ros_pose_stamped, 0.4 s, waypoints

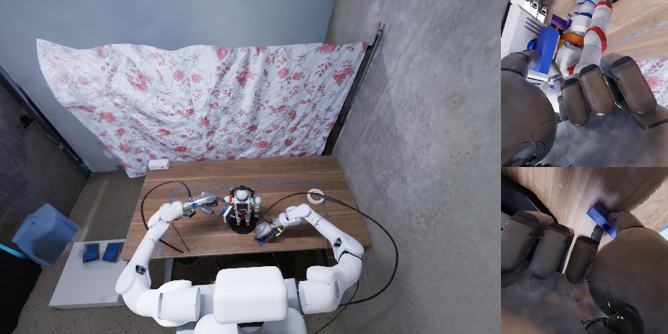R 388 -92 10, 0 0 -100, -32 -95 0, 13, tips -41 -144 233, -42 -168 237, -20 -140 138, -1 -142 133, 16 -149 128. L 459 112 250, -30 -63 -72, 90 -44 1, 9, tips -79 152 209, -80 176 215, -43 152 124, -25 150 119, -8 162 111. Camera -118 13 1284, 65 -4 -76, -6 -100 1
right_pose: {position: {x: 0.3880, y: -0.0924, z: 0.0096}, orientation: {x: -0.987, y: 0.160, z: 0.000, w: 0.001}}
right_gripper: {position: 0.0130}
right_thumb: {thumb_x: -0.0412, thumb_y: -0.1441, thumb_z: 0.2327}
right_index: {index_x: -0.0421, index_y: -0.1678, index_z: 0.2370}
right_middle: {middle_x: -0.0196, middle_y: -0.1400, middle_z: 0.1380}
right_ring: {ring_x: -0.0009, ring_y: -0.1418, ring_z: 0.1332}
right_little: {little_x: 0.0161, little_y: -0.1493, little_z: 0.1280}
left_pose: {position: {x: 0.4591, y: 0.1117, z: 0.2498}, orientation: {x: 0.789, y: 0.488, z: -0.316, w: 0.201}}
left_gripper: {position: 0.0094}
left_thumb: {thumb_x: -0.0786, thumb_y: 0.1524, thumb_z: 0.2093}
left_index: {index_x: -0.0801, index_y: 0.1760, index_z: 0.2153}
left_middle: {middle_x: -0.0429, middle_y: 0.1524, middle_z: 0.1239}
left_ring: {ring_x: -0.0250, ring_y: 0.1501, ring_z: 0.1186}
left_little: {little_x: -0.0085, little_y: 0.1617, little_z: 0.1114}

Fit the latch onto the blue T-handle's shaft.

right_pose: {position: {x: 0.4073, y: -0.0912, z: 0.0939}, orientation: {x: -0.991, y: -0.003, z: -0.131, w: 0.024}}
right_gripper: {position: 0.0000}
right_thumb: {thumb_x: -0.0413, thumb_y: -0.1439, thumb_z: 0.2328}
left_pose: {position: {x: 0.4588, y: 0.1116, z: 0.2497}, orientation: {x: 0.789, y: 0.487, z: -0.316, w: 0.202}}
left_gripper: {position: 0.0000}
left_thumb: {thumb_x: -0.0790, thumb_y: 0.1517, thumb_z: 0.2097}
left_index: {index_x: -0.0800, index_y: 0.1757, index_z: 0.2153}
left_middle: {middle_x: -0.0428, middle_y: 0.1524, middle_z: 0.1241}
